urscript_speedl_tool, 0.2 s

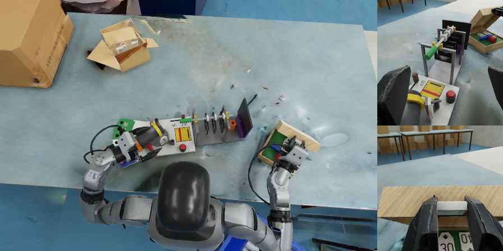R 404 803 279, 55 4 83, 83 1 -55, 26. L -103 751 263, 85 17 50, 51 0 -86, 78. Camera 983, 2 92 38, 100 -2 0

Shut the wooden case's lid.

speedl(in_tool([-0.114, 0.003, -0.119, -0.02, -0.03, 0.00]), a=5) # right
rq_move(193) # right
speedl(in_tool([0.000, 0.000, 0.000, 0.00, 0.00, 0.00]), a=5) # left
rq_move(1) # left
